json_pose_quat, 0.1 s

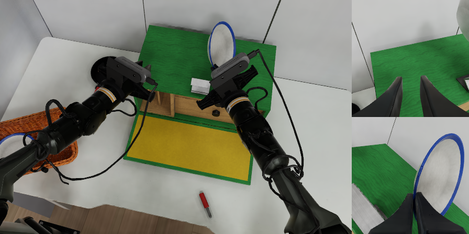R 479 -60 306, 84 47 -29, 55 -73 42, 3. L 450 127 308, 89 -36 -29, -38 -93 1, 20. Camera 12 -48 990, 42 8 -91, 20 -98 0
{"right": {"position": [0.479, -0.060, 0.306], "rotation": [0.017, -0.712, -0.368, -0.598], "gripper": 0.003}, "left": {"position": [0.450, 0.127, 0.308], "rotation": [0.119, 0.788, -0.151, 0.586], "gripper": 0.020}}

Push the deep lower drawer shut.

{"right": {"position": [0.460, -0.034, 0.352], "rotation": [0.057, -0.675, -0.354, -0.645], "gripper": 0.000}, "left": {"position": [0.446, 0.151, 0.280], "rotation": [0.091, 0.826, -0.150, 0.536], "gripper": 0.021}}
